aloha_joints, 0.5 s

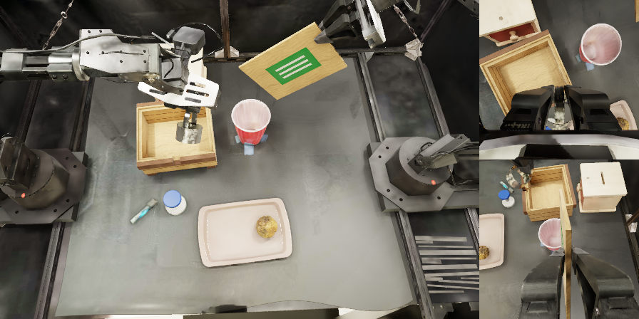R joints -59 -30 24 47 70 -65, 168 -193 344, -1 79 -62, 100 0 -1, 5. L joints 2 3 1 19 77 -73, 90 67 230, 31 -15 -94, -31 -95 5, 12. Camera -319 -28 818, 43 0 -90, -3 -100 -1
[0.044, 0.049, 0.025, 0.335, 1.337, -1.271, 0.20, -1.038, -0.525, 0.427, 0.815, 1.217, -1.127, 0.09]

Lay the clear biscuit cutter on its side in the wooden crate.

[0.289, 0.040, 0.138, 0.056, 1.326, -1.021, 0.00, -1.038, -0.525, 0.427, 0.815, 1.217, -1.127, 0.00]
